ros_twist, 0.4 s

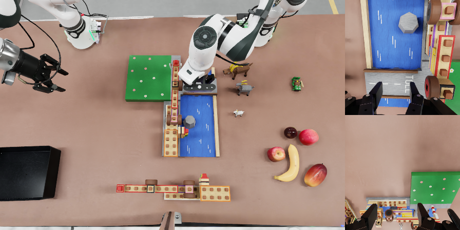R 462 -404 333, -1 47 -88, -100 0 1, 68. L 414 131 200, -8 3 -100, -2 -100 -3, 48. Camera 855 34 1047, -33 -1 -94, 0 100 -2

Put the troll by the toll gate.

right_twist: {linear: {x: 0.000, y: 0.000, z: 0.000}, angular: {x: 0.00, y: 0.00, z: 0.00}}
right_gripper: {position: 0.068}
left_twist: {linear: {x: -0.012, y: 0.111, z: -0.017}, angular: {x: 0.01, y: 0.07, z: 0.00}}
left_gripper: {position: 0.080}
